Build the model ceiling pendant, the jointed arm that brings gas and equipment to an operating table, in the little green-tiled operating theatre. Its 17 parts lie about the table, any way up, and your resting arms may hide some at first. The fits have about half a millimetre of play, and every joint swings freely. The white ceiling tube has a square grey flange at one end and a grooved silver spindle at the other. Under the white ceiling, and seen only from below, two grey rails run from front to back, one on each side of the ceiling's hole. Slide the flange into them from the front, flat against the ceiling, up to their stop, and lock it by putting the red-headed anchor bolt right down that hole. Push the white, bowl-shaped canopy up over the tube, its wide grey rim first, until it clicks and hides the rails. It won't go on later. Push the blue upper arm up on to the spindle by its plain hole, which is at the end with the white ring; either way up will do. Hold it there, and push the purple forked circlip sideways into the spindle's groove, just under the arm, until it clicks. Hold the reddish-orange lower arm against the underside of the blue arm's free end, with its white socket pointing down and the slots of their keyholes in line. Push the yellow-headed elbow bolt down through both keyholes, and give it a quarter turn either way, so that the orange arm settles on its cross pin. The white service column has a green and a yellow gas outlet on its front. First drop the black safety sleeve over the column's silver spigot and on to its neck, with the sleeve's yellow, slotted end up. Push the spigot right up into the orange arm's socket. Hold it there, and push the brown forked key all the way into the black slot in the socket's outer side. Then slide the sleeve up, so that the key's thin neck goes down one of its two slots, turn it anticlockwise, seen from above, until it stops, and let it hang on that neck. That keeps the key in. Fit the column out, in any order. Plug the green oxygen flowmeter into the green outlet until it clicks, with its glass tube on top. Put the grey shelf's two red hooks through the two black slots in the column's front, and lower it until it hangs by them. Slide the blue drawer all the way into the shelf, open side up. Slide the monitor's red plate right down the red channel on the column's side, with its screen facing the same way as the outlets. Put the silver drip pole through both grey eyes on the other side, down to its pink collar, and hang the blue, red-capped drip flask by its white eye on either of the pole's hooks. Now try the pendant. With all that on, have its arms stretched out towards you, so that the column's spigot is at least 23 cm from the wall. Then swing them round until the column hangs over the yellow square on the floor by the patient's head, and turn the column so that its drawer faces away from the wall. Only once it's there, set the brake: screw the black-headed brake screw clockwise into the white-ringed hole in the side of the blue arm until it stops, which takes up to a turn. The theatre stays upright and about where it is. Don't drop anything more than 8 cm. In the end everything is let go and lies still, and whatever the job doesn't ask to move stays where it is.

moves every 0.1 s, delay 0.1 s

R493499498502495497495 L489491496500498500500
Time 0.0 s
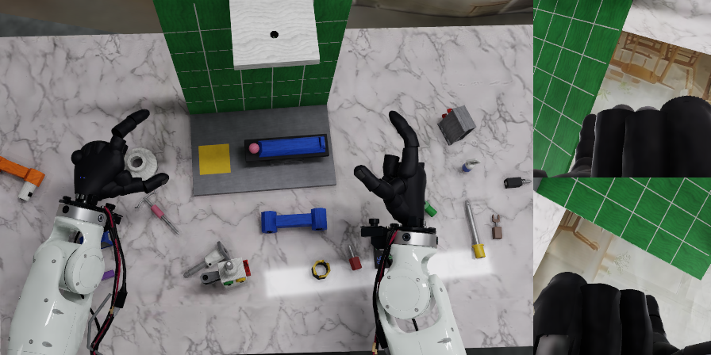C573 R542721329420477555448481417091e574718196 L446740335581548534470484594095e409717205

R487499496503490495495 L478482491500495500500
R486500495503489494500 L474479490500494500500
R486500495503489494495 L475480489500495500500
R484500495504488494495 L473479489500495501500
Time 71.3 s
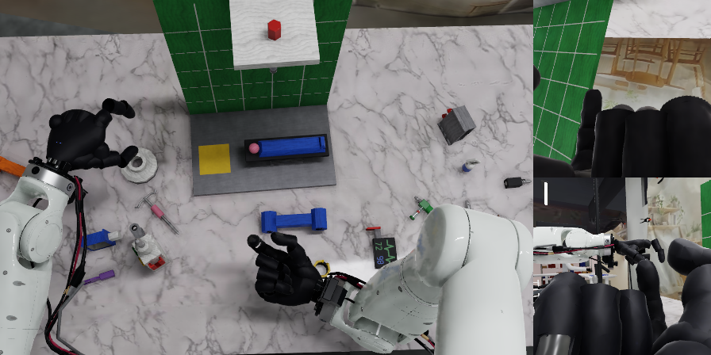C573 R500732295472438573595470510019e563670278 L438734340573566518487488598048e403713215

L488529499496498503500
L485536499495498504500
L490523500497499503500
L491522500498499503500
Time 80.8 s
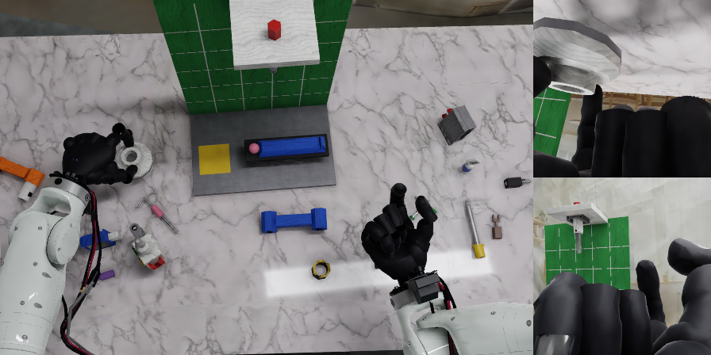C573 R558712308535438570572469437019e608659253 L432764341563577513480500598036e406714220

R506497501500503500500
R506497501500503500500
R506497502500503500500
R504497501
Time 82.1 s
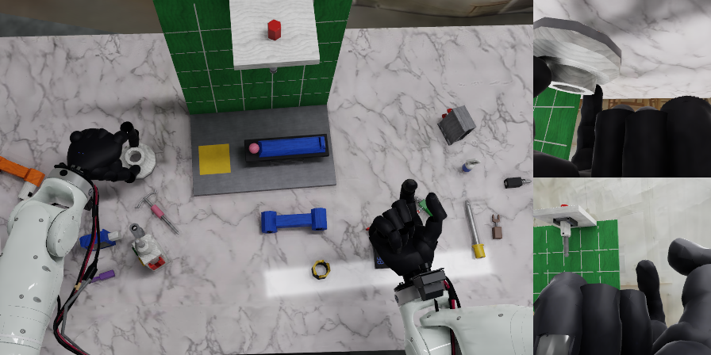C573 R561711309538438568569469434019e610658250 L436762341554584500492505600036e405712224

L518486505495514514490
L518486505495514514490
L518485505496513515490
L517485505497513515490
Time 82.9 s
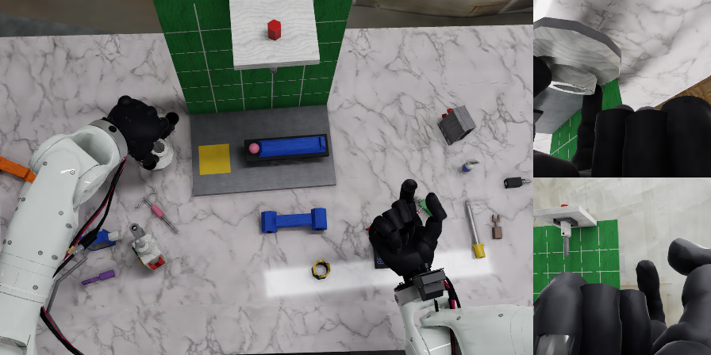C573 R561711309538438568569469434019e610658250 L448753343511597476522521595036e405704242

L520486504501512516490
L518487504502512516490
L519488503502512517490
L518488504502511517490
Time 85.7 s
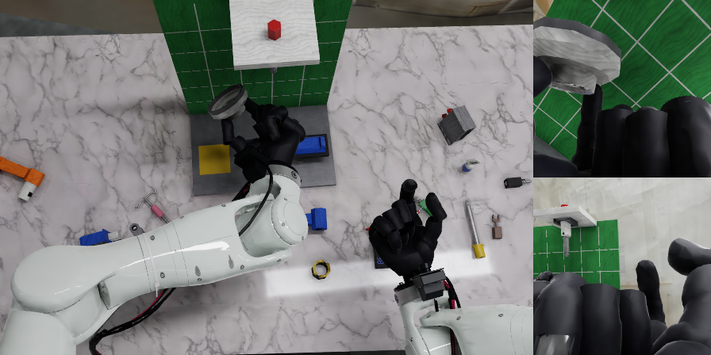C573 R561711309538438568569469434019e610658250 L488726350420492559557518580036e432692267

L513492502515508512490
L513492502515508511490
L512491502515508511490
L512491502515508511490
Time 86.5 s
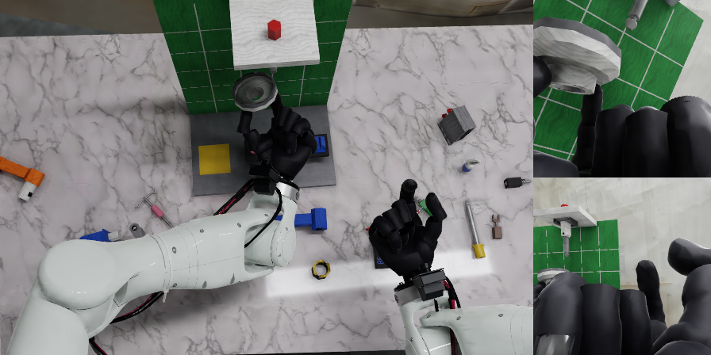C573 R561711309538438568569469434020e610658250 L498719352444445562572505569036e438690268

L507494502509505506490
L501497501503501502490
L501498500
L501498500
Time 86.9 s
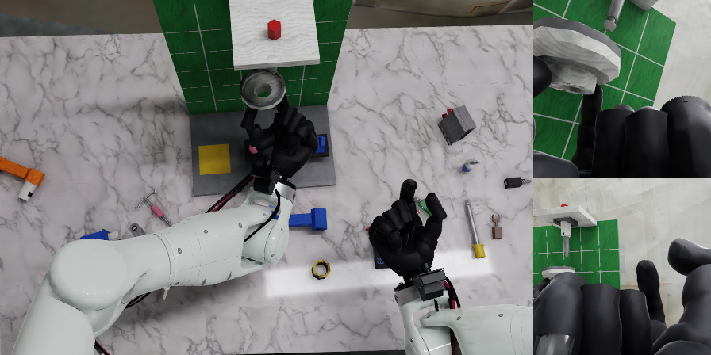C573 R561711309538438568569469434020e610658250 L500718352450437560574504567036e440690269

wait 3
L505496501507504504490
L509493502513508508490
L508487508512507508490
L506481514509504506490
L504486510505502503490
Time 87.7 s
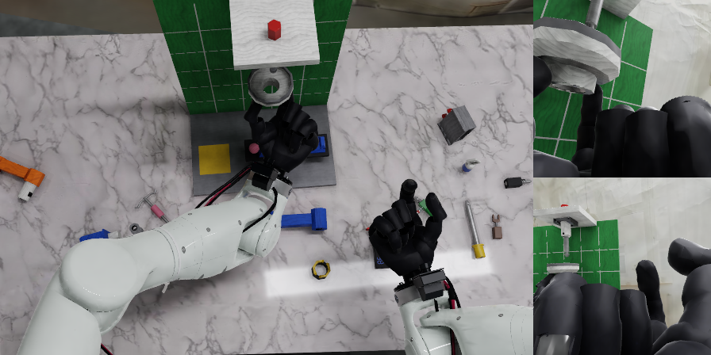C573 R561711309538438568569469434020e610658250 L503713355461425553580501560036e443689269

L502495504
hold
hold
hold
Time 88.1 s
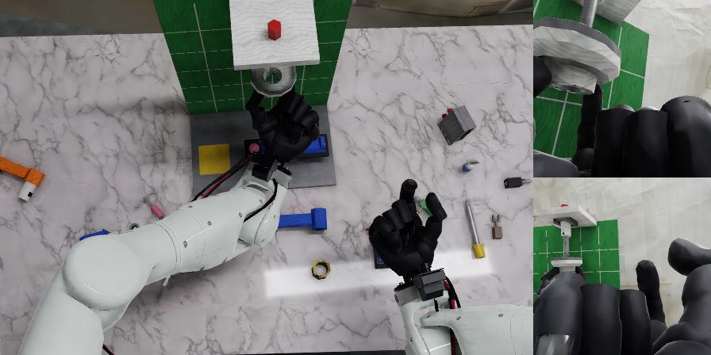C573 R561711309538438568569469434020e610658250 L504712356462423552580501560036e443688270

hold
L500498499
L500495498500501499490
L499486499
L499478500
L499474501
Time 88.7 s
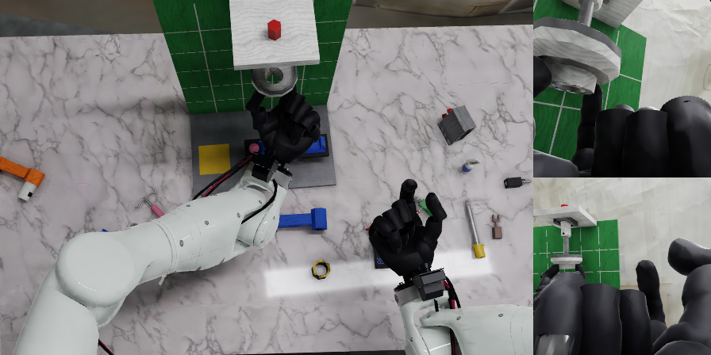C573 R561711309538438568569469434020e610658250 L504708355463424553581501559036e441685271

L499474501e490478510
L499475501e491478510
L500473500
L499480500
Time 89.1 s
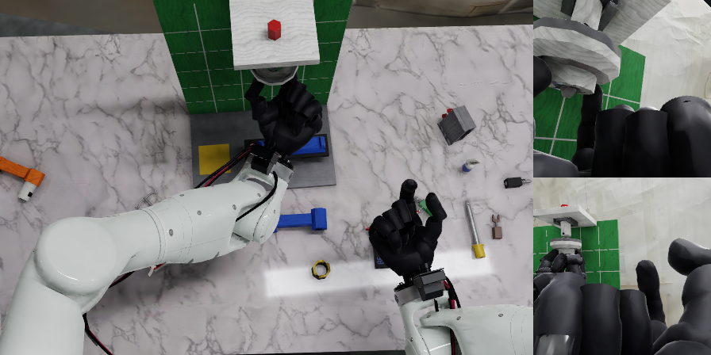C573 R561711309538438568569469434020e610658250 L504698355463424553581501559036e437679274

L499486501
L499489501
L499488501
L499489501
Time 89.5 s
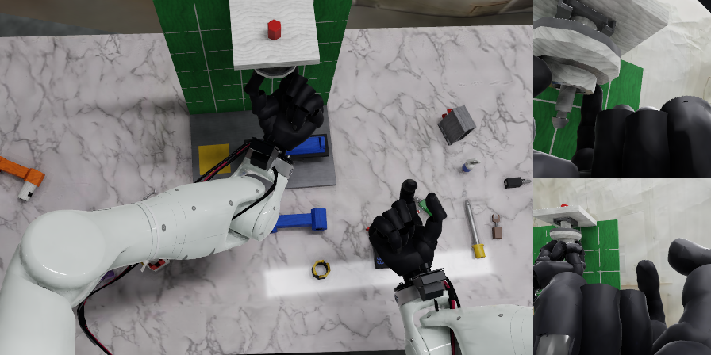C573 R561711309538438568569469434020e610658250 L504693355463424553581501559036e435675276

L499491500
L499492500
L499491501
L499490501
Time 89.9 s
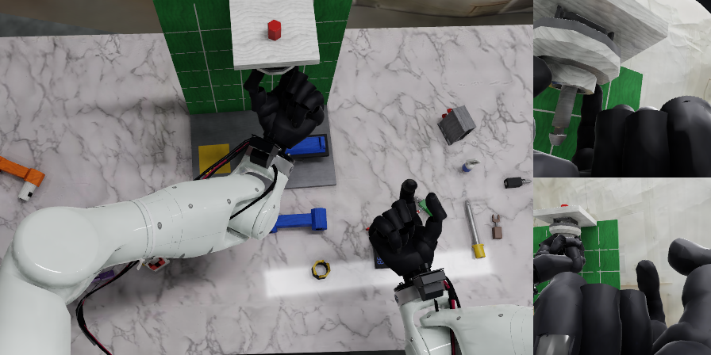C573 R561711309538438568569469434020e610658250 L504691355463424553581501559036e434673276

L499490501
L499491501
L499491501
L499494500
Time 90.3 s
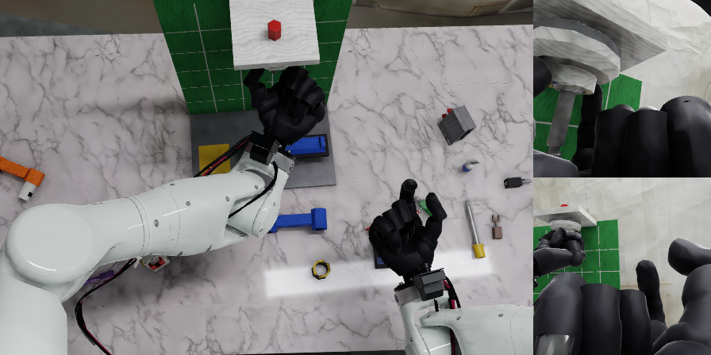C573 R561711309538438568569469434020e610658250 L504688355463424553581501559036e433671276

L499496500
hold
hold
hold
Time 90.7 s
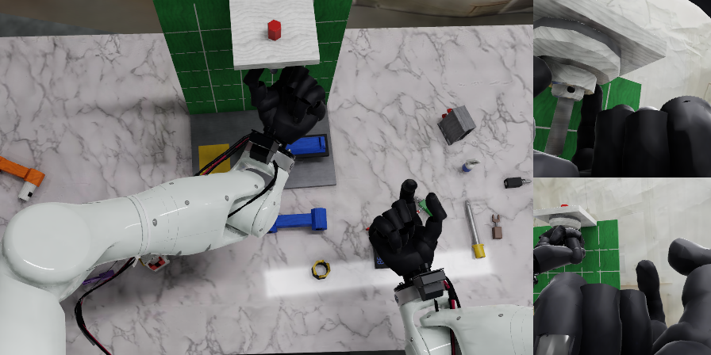C573 R561711309538438568569469434020e610658250 L504687355462424553581501559036e433671277

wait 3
L500500500500500500522
L500500500500500500522
L500500500500500500518
hold
hold
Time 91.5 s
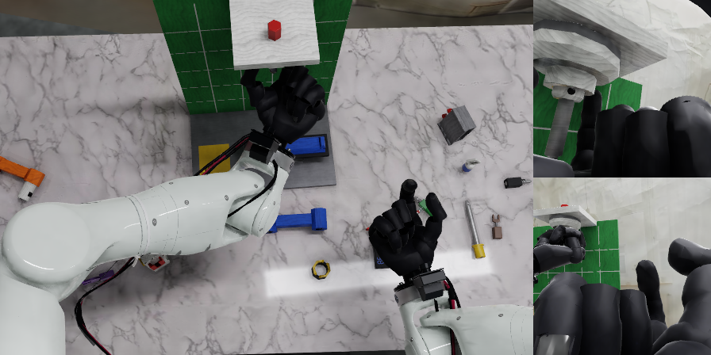C573 R561711309538438568569469434020e610658250 L504687355462424553581501559049e433671277

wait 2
L502506497
L505511493
L507515490
L507514491
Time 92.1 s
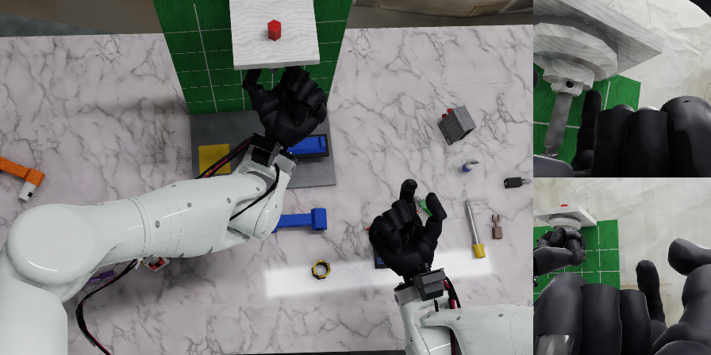C573 R561711309538438568569469434020e610658250 L505689353462424552581500559049e434673276

L506512493
L505509494
L504508494
L503507495
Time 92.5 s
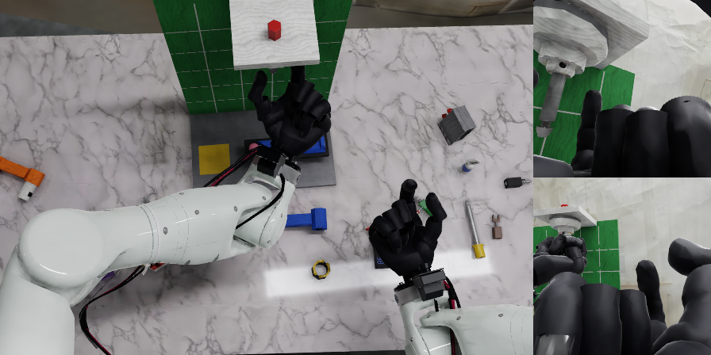C573 R561711309538438568569469434020e610658250 L507693351462424553581500559049e435675276

L503508495
L504508495
L503506496
L502503497
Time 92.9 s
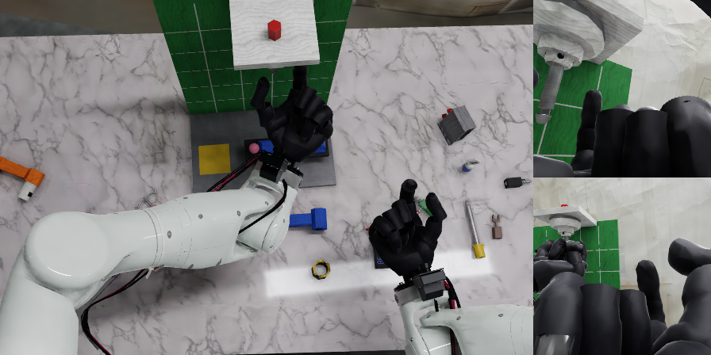C573 R561711309538438568569469434020e610658250 L508695350462424553581501559049e436676275

L501502498
L501502499
L501501499
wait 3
L497504490492502498500
L492506480485504496500
L489505476482506494500
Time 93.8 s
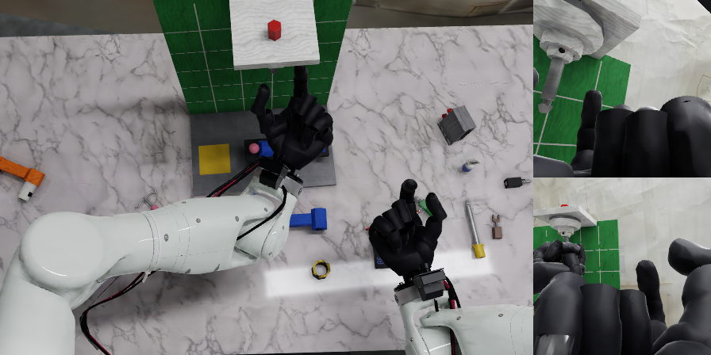C573 R561711309538438568569469434020e610658250 L507697346462431561582505557049e431675275

L488503477481506494500
L488504477481505494500
L489503477482505494500
L489503477481505494496
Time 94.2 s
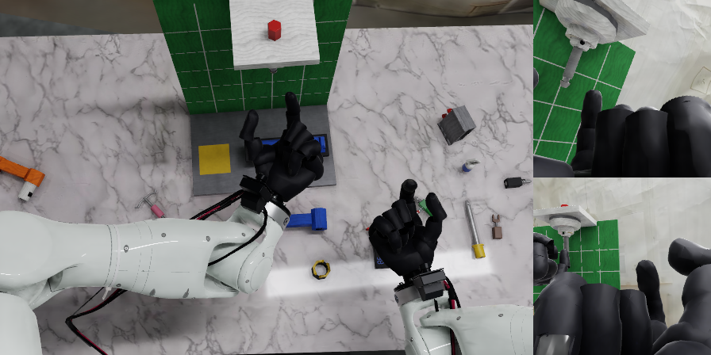C573 R561711309538438568569469434020e610658250 L502701336462453580587512548049e418671273

L488502478481505494500
L487501479482505494500
L487502479482505495500
L486502480482505495500
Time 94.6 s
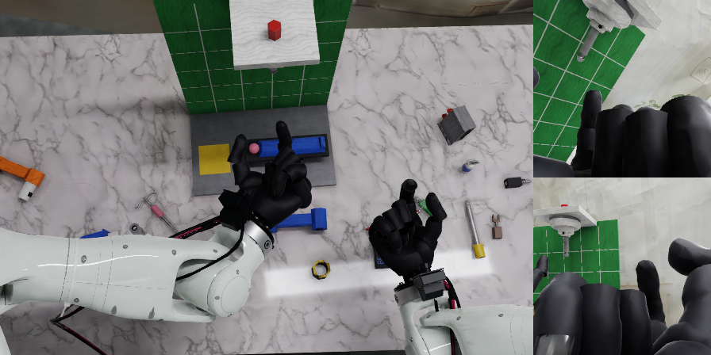C573 R561711309538438568569469434020e610658250 L498703327466479592591517538049e406666269

L486501481482505494500
L484501484482505494500
L484500484483505494500
L483500485483504494496e469491475
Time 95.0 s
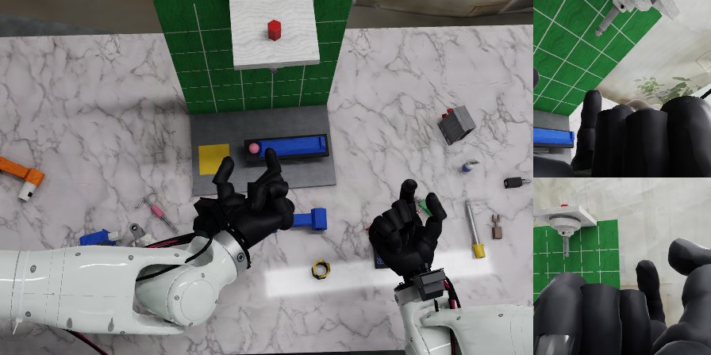C573 R561711309538438568569469434020e610658250 L492706319473507596595517526049e394661262

L483501486482504495500e470492473
L482501487482503494500
L482500488483503494500
L481500488483503494500
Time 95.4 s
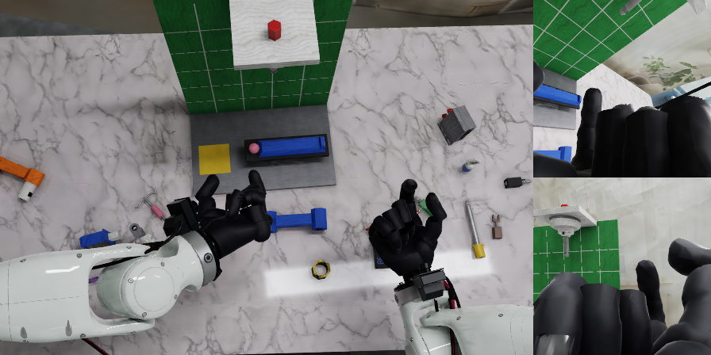C573 R561711309538438568569469434020e610658250 L486708312480535591598515515045e384658251

L480500489482503494500
L480500490482502494496
L480500491483501494500
L479501492483500494500
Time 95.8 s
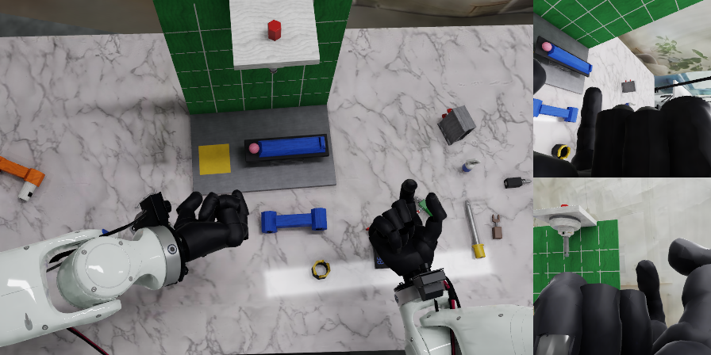C573 R561711309538438568569469434020e610658250 L479710306489560579599509507041e377654241

L478502492483500495500
L477502493482499495500
L476503493482498494500
L476503494483497494495
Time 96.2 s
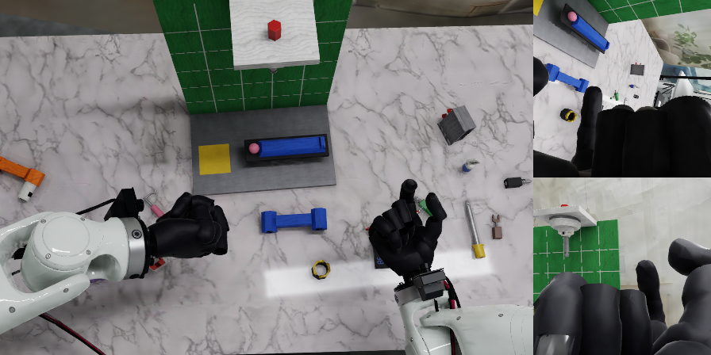C573 R561711309538438568569469434020e610658250 L472712301495580560600502505041e373653233

L476505493482496494495
L476505493483495493500
L476506493483494493500
L475509492482493494500
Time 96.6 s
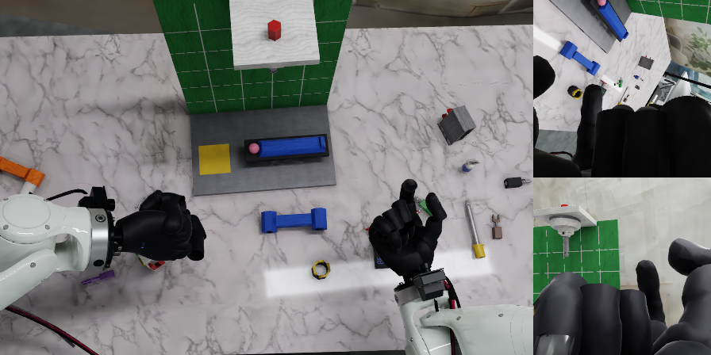C573 R561711309538438568569469434020e610658250 L463714297501593538599494511035e371653227

L475510493483492494500
L476510493484490494500
L476511493484488494500
L477512493485487494495
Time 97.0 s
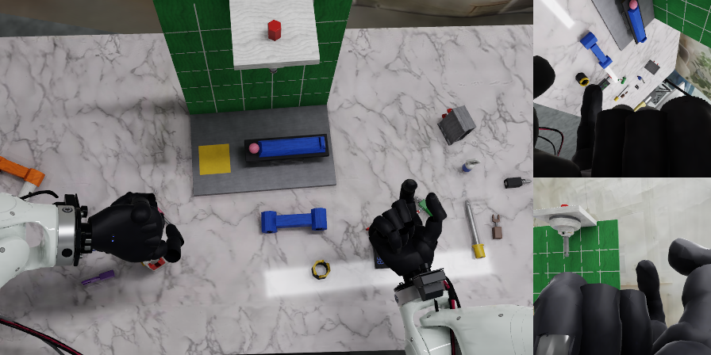C573 R561711309538438568569469434020e610658250 L454718293507599516596489526035e370654221

L477513493486487494495
L477514493487486495500
L477514493488484495500
L478514494489483495500
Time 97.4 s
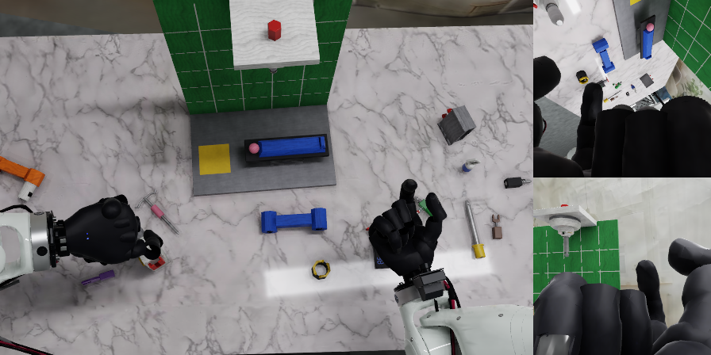C573 R561711309538438568569469434020e610658250 L446723291514599499588488547030e369654215

L479515494490483495500
L480516494491482496500
L481517494491481497500
L483517494492481497500
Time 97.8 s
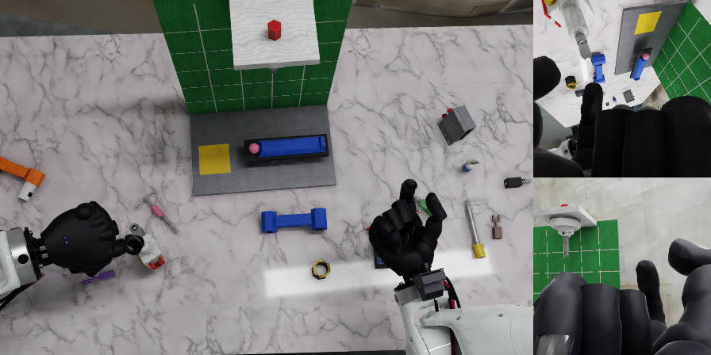C573 R561711309538438568569469434020e610658250 L438729289521597491572490569030e368654208

L484517494494482497500
L485516494495483498500
L488514495496485499500
L491511496497487499500
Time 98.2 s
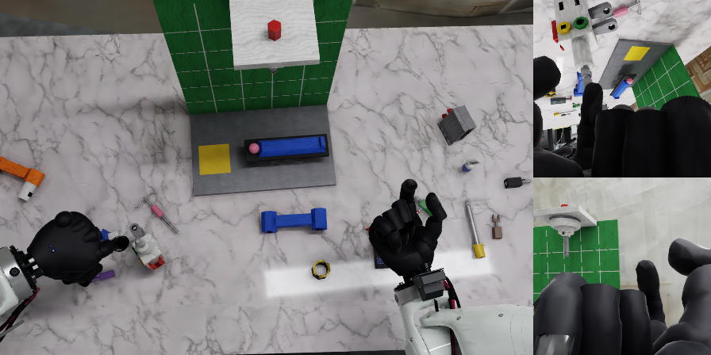C573 R561711309538438568569469434020e610658250 L432735287526596491553494585030e369653203

L496506497498493499500
L497506497498495500500e500496501
L496506499499494500500
L497507498499494500500
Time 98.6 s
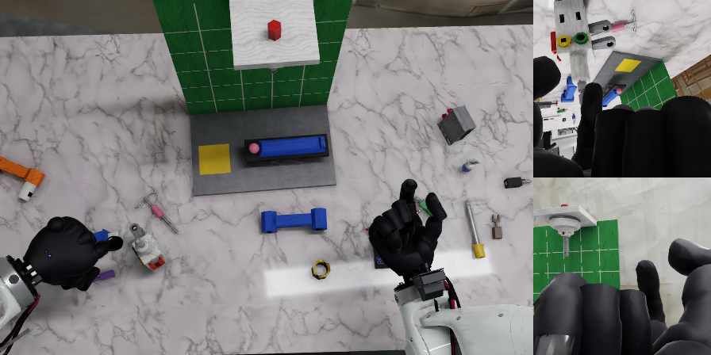C573 R561711309538438568569469434020e610658250 L430738286528596491544495590030e369652201

L497506498499494500500
L496506498499494500500
L496506498499494499500
L498504499499495499500
